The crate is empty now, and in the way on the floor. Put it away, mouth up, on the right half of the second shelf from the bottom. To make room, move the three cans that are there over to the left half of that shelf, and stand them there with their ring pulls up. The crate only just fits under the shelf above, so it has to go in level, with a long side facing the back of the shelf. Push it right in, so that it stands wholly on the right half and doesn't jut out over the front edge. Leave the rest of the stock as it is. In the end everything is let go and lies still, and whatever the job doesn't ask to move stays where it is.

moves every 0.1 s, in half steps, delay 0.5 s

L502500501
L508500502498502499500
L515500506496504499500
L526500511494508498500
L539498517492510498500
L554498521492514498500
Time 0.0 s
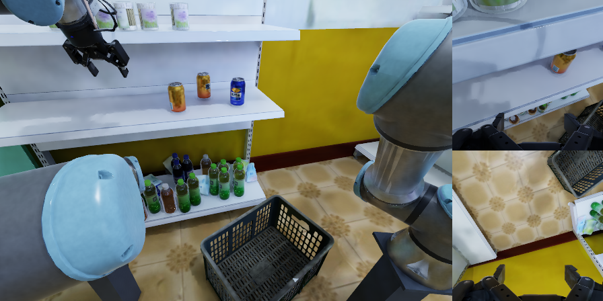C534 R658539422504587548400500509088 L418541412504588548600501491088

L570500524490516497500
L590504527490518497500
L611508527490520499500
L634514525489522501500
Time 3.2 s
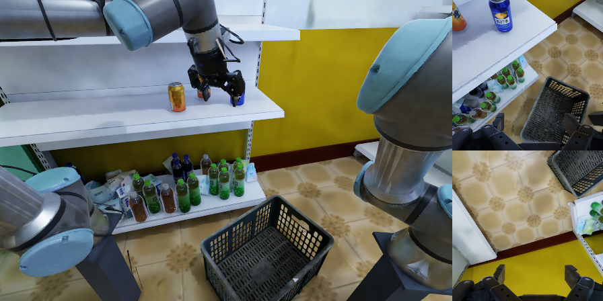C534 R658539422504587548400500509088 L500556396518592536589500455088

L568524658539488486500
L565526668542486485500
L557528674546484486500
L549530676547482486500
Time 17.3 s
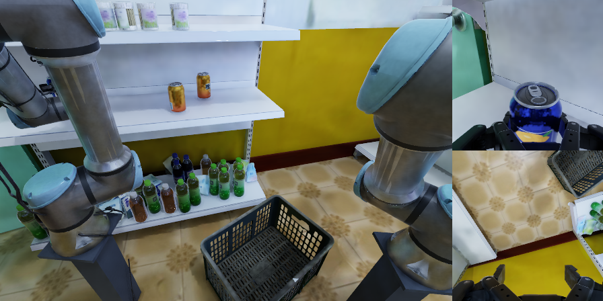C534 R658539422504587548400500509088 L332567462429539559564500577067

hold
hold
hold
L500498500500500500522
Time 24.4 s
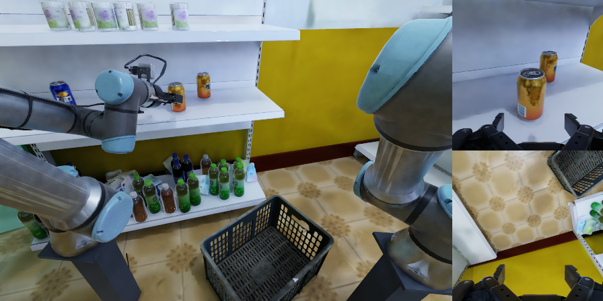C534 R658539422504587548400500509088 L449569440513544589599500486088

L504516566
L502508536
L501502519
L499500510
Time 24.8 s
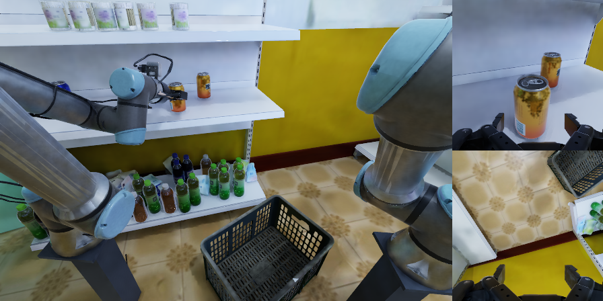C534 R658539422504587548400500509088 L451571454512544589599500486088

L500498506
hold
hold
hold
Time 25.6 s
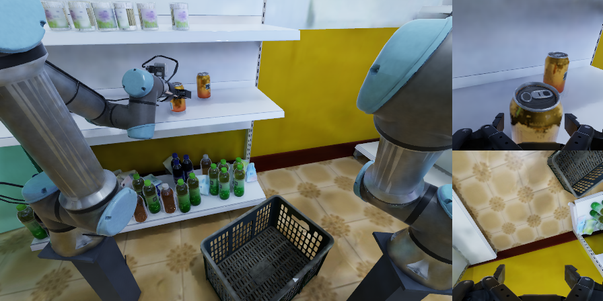C534 R658539422504587548400500509088 L452573465512544589599500486088

L499500498500500500460
L499502498500500500460
hold
L500502500498500499460
L500502500498500499460
L500502500498500499460
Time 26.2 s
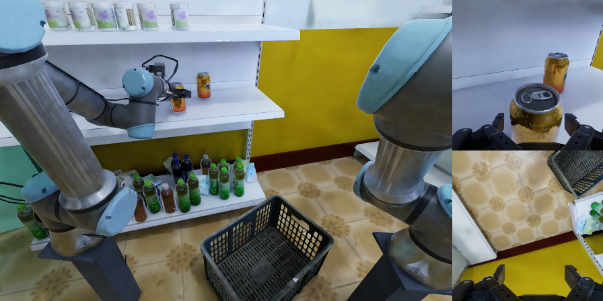C534 R658539422504587548400500509088 L452573465512543589599500486088

L500502500500500500460
hold
hold
hold
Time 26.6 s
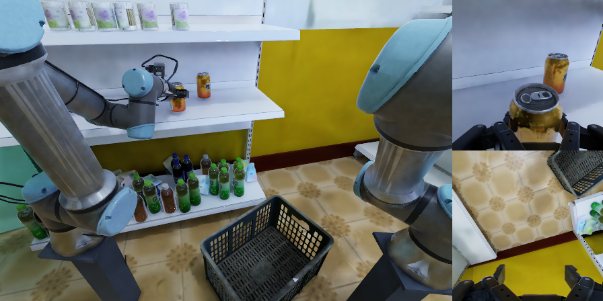C534 R658539422504587548400500509088 L452573465512543589599500486067

hold
L502490501
L502478501
L500466500
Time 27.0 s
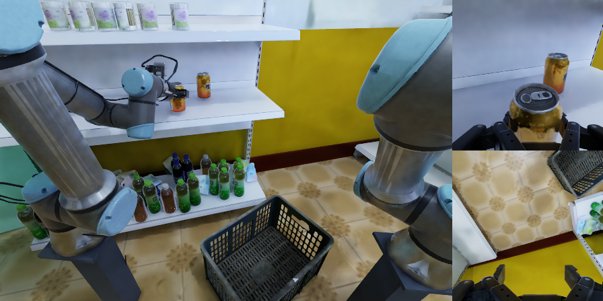C534 R658539422504587548400500509088 L452573465513544589599500486067

L501454502
L501454502
L501464502
L499476502
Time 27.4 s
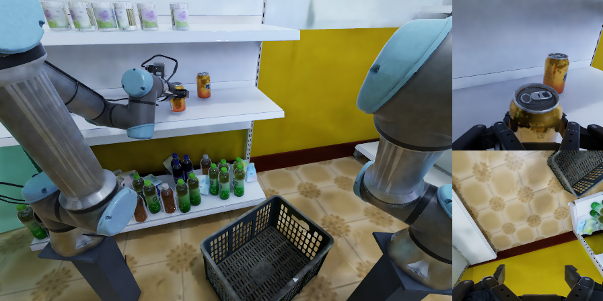C534 R658539422504587548400500509088 L452573464513544589599500486067

L499484502
L499488502
L501490502
L501492502
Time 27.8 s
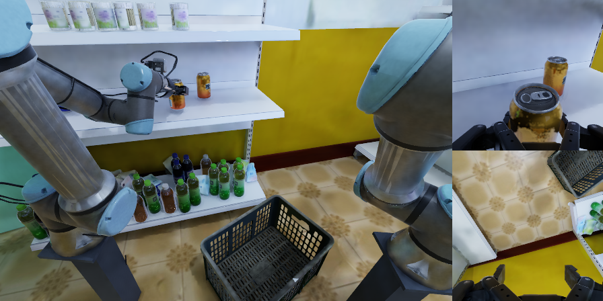C534 R658539422504587548400500509088 L452569464512544589599500486067

L501492502
L499496502
L500496500
hold
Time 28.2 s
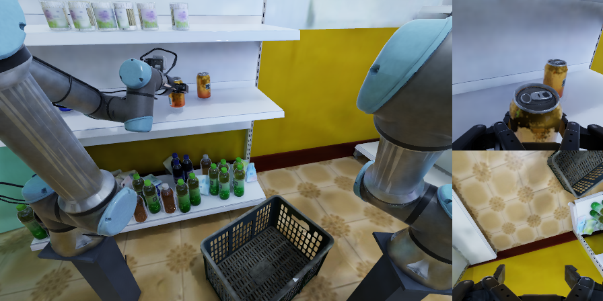C534 R658539422504587548400500509088 L452568464512544589599500486067

hold
hold
hold
hold
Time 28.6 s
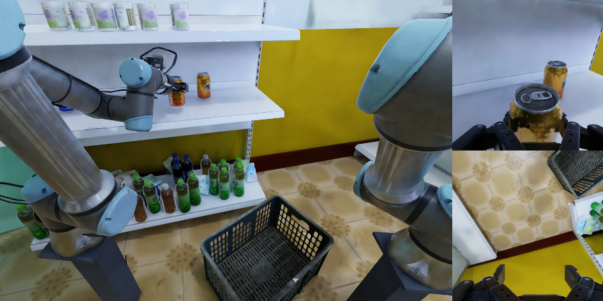C534 R658539422504587548400500509088 L452567465512544589599500486067

L486502504498496499490
L446502516498486499490
L386502530498470499490
L314500541498454499490
L247502542498436499490
L286502531500446500490
L250502517500438500490
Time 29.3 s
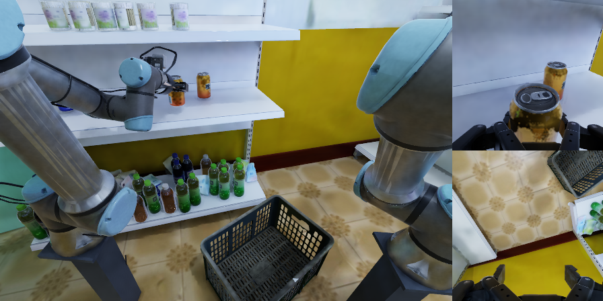C534 R658539422504587548400500509088 L452566465512543589599500486067

L224502498500432500490
L276502491498444499490
L254502473498438499490
L251504453498436499490
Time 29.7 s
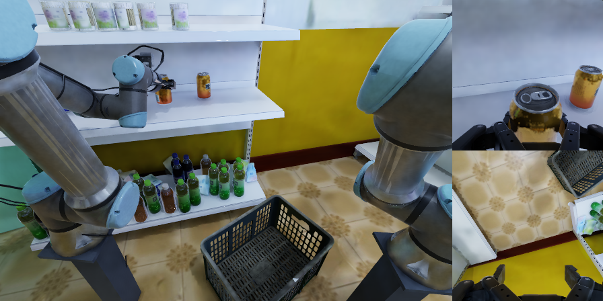C534 R658539422504587548400500509088 L433566469497544590600500503067

L249504438498434499490
L270504432500438500490
L322504438500450500490
L382504455500466500490
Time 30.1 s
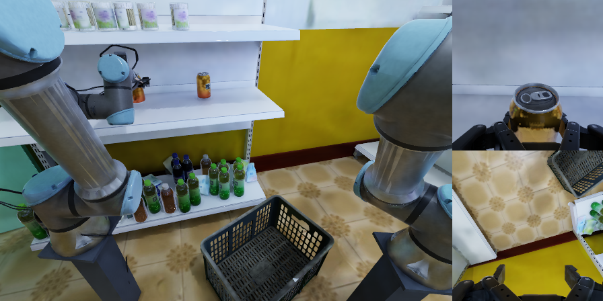C534 R658539422504587548400500509088 L403566471474543586596500528067

L431504470500480500490
L465504484498490499490
L484504491
L491504495
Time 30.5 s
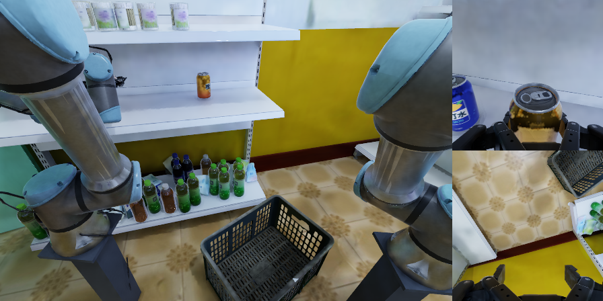C534 R658539422504587548400500509088 L374566465453544577585500552067

L497504497
L499504498
hold
hold
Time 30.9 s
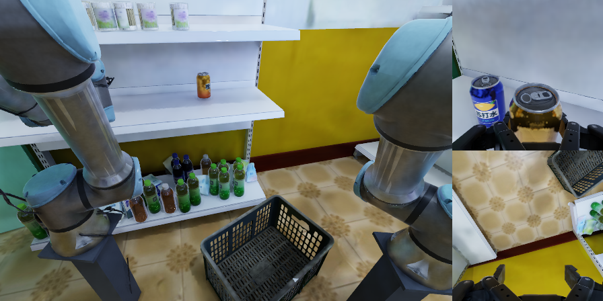C534 R658539422504587548400500509088 L363566461445543571579500561067

hold
hold
hold
hold
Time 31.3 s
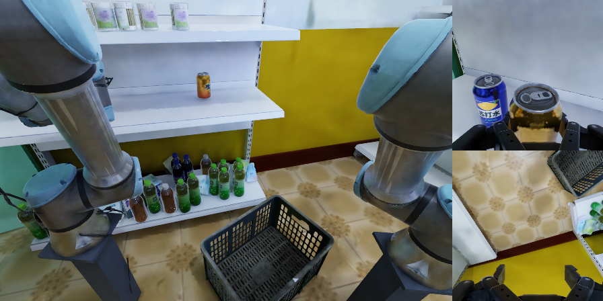C534 R658539422504587548400500509088 L362566460444544571579500562067

L499512502
L499534502
L499546502
L500542500
L500530500
L500518500
L500508500
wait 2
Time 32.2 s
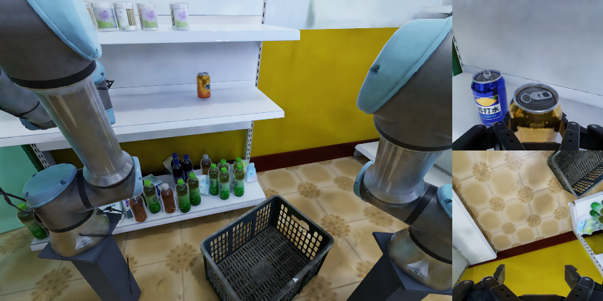C534 R658539422504587548400500509088 L362569460445544571579500562067

hold
L500500500500498500522
L500500500500498500522
L498500499500498500522
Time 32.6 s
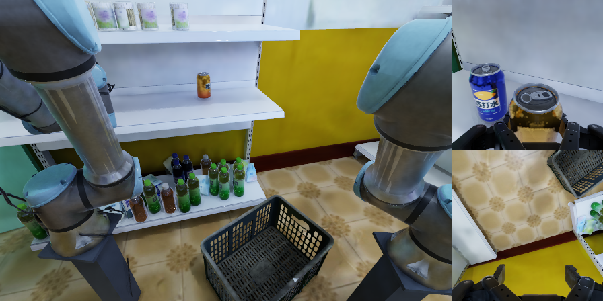C534 R658539422504587548400500509088 L363572460445544571579500562067

L498500499500500500522
L498500501500500500517
L499498502
L500498500
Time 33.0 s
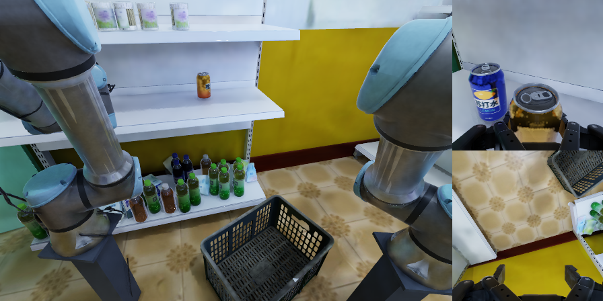C534 R658539422504587548400500509088 L363572460445544571579500562067

hold
hold
hold
hold
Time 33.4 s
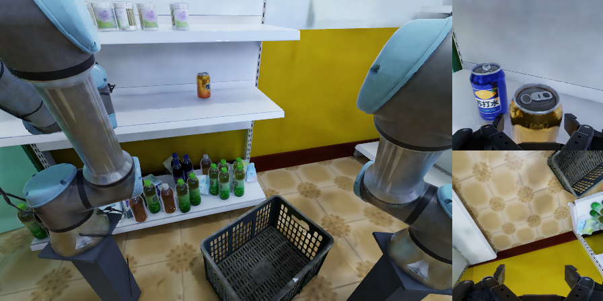C534 R658539422504587548400500509088 L362572460444544570578500562088

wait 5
L505502495501496496500
L519504485505488491500
L538502469510478486500
L555498451516466482500
L565490437520460481500
L565484431522460481500
L552480440520466487500
L537482458515478492500
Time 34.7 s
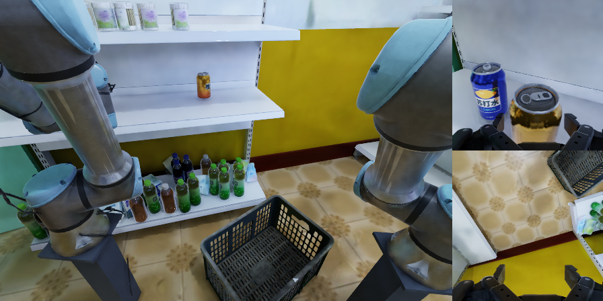C534 R658539422504587548400500509088 L363572460444544570577499563088

L522486475510486494500
L510492486505492497500
L506494493
L503496497
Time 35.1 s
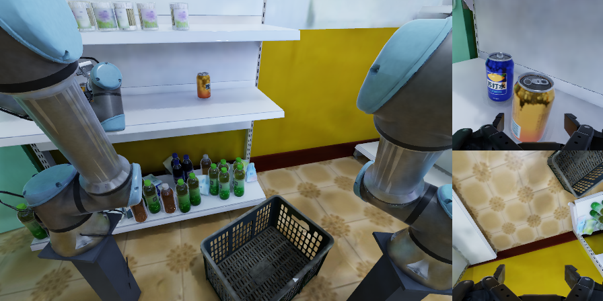C534 R658539422504587548400500509088 L370572453437545564567489574088

hold
hold
hold
hold
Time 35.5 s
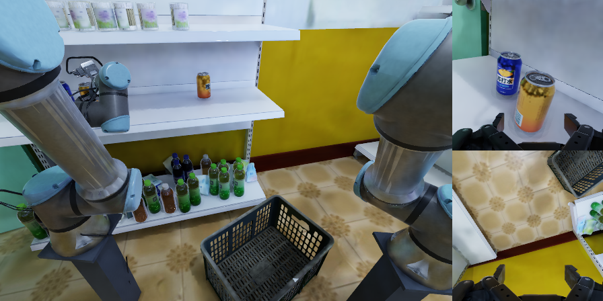C534 R658539422504587548400500509088 L374570449434543561561483578088

hold
hold
L514496516499506502500
L556486559499522504500
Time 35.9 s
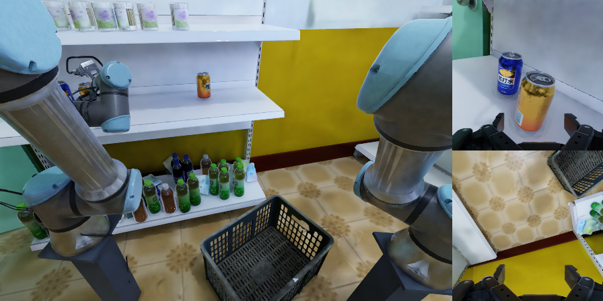C534 R658539422504587548400500509088 L374570448433543561560483578088

L627474617496542507500
L718466671494566513500
L697472649495558511500
L773476666494572515500
L716486620497554512500
L793494626496568513500
L730500589497552512500
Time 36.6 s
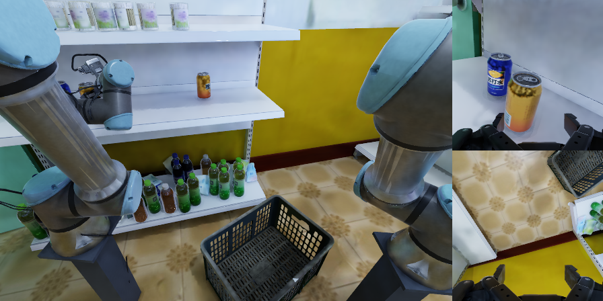C534 R658539422504587548400500509088 L380568455438543565566484573088

L804508587498566514500
L737510558499550512500
L788518545501558513500
L720518528499544510500
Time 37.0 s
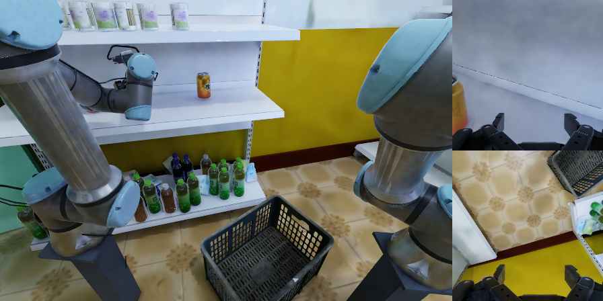C534 R658539422504587548400500509088 L408565474455541579584489553088

L739522515501546511500
L702522505500538508500
L652518499500528506500
L599514496501518504500
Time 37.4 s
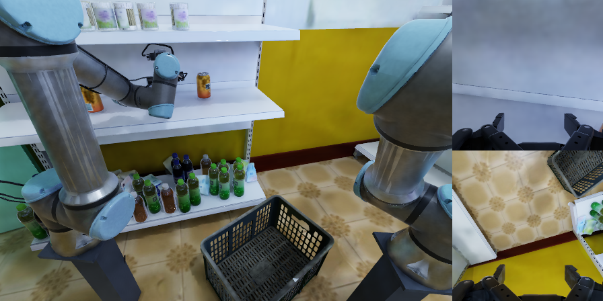C534 R658539422504587548400500509088 L439565485473540587595495532088

L555508497499510502500
L527506499
L513504499
L506504500
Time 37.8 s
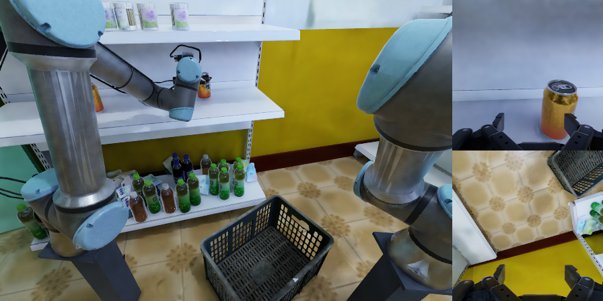C534 R658539422504587548400500509088 L467567488488539591599499514088

L504504501
L500502500
hold
hold
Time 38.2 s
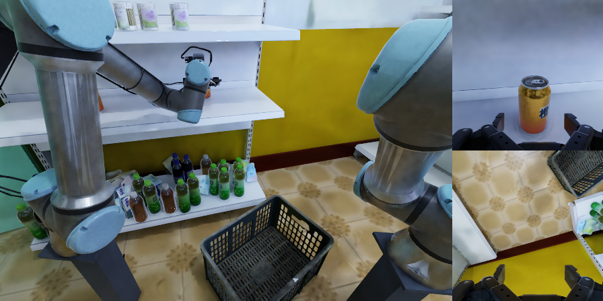C534 R658539422504587548400500509088 L476568487493539592600500508088

hold
L497508539
L492528610
L488538646
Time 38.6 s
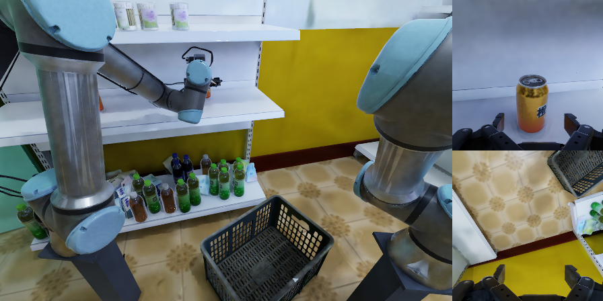C534 R658539422504587548400500509088 L477568487493539592600500507088

L489534630
L491524593
L493514554
L497506526
L499502512
L500500506
hold
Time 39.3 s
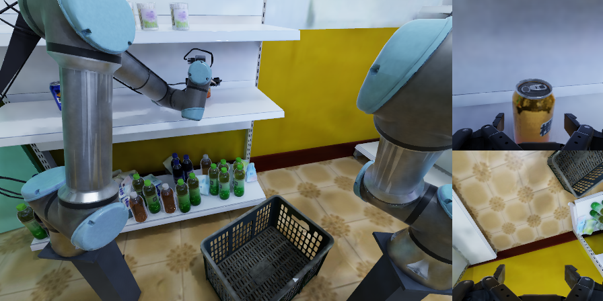C534 R658539422504587548400500509088 L476572501493540592600500507088

hold
hold
hold
hold
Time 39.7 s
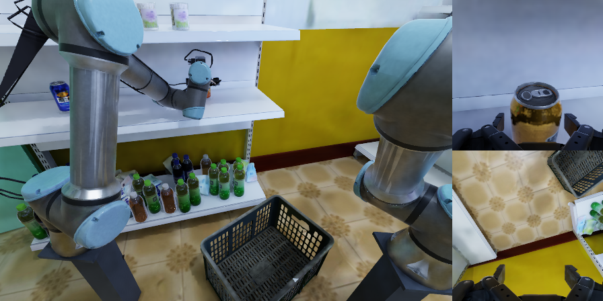C534 R658539422504587548400500509088 L475573505493540592600500507088

L501500498500500500460
L501500498500500500460
L501500498500500500460
hold
L498500499500500500460
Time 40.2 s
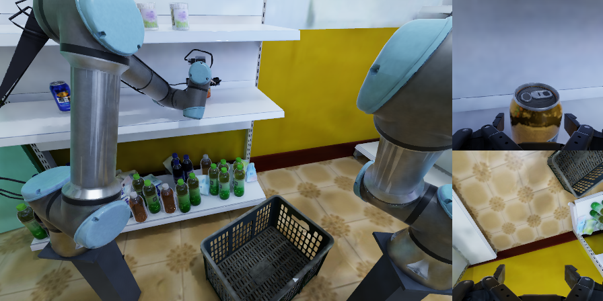C534 R658539422504587548400500509088 L475573506493539592600500507088

L498500499500500500460
L498500499500500500460
L498500499500500500460
hold
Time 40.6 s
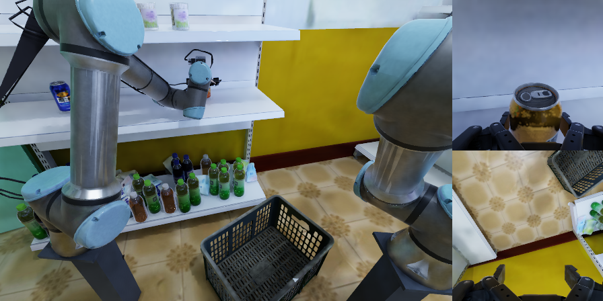C534 R658539422504587548400500509088 L475573506493539592600500507070

hold
hold
hold
L500488500
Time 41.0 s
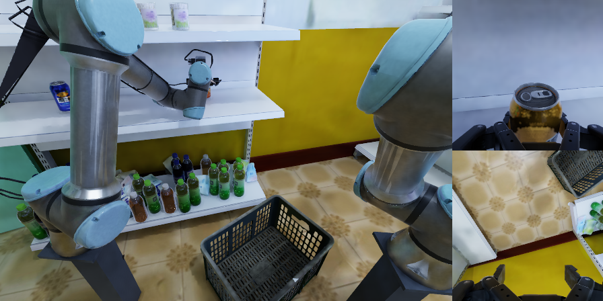C534 R658539422504587548400500509088 L475573506493539592600500507067

L502476501
L502464501
L502454501
L502456501
L502468501
L502478501
L502486501
L502490501
L502492501
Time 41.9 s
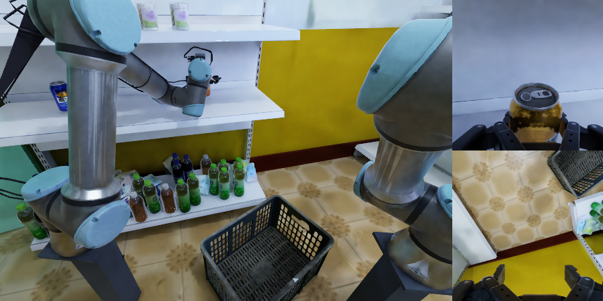C534 R658539422504587548400500509088 L475570506493540592600500507067

L502494501
hold
hold
hold
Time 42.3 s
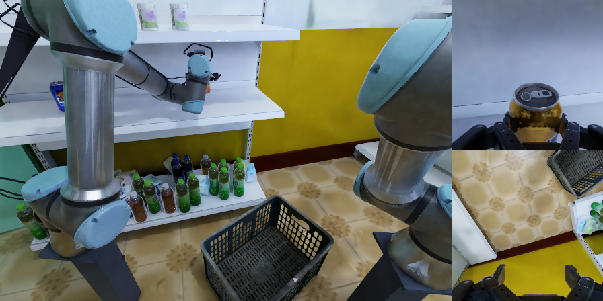C534 R658539422504587548400500509088 L475568506493540592600500507067

hold
hold
L440502500500486500490
L295500484496452499490
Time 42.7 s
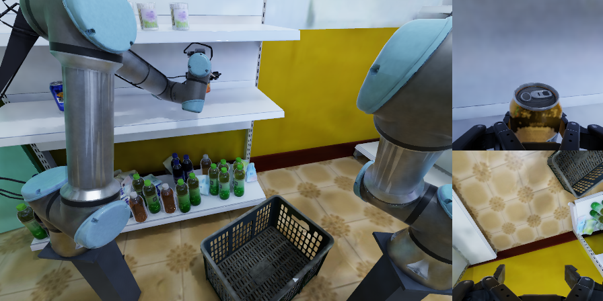C534 R658539422504587548400500509088 L475567506493539592600500507067

L297502483496452499490
L144502438496414499490
L210502440496430499490
L274502447498444499490
L198502391500422500490
L264504407500438500490
L312504421500450500490
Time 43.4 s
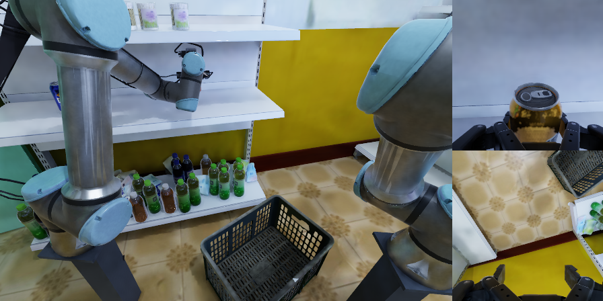C534 R658539422504587548400500509088 L459566505482540590598500520067

L269504377501436502490
L283504371501436502490
L322502388501448502490
L378502418501462502490
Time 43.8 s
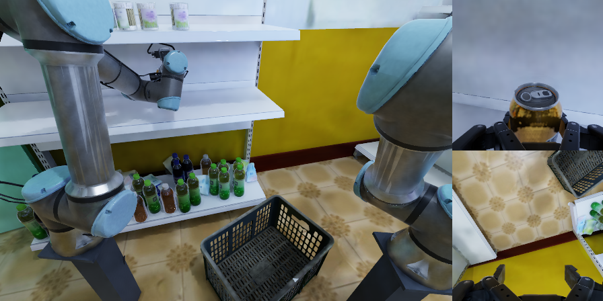C534 R658539422504587548400500509088 L426566497457541580588500547067

L432502452499480502490
L466504474499490502490
L483504487
L491504493
